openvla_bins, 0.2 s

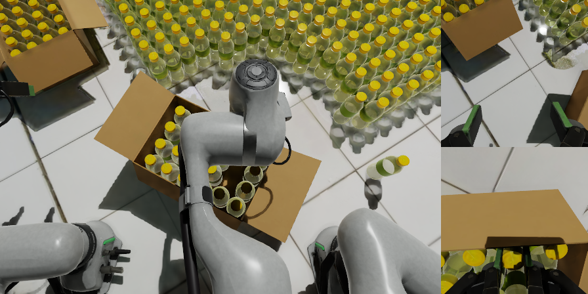R 70 -13 777, 3 31 95, 87 46 -18, 30. L -470 -125 630, 6 -17 98, 100 -3 -6, 90. Camera 925, -3 -28 -96

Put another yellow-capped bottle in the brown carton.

128 129 132 128 127 128 0 128 128 128 128 128 128 253
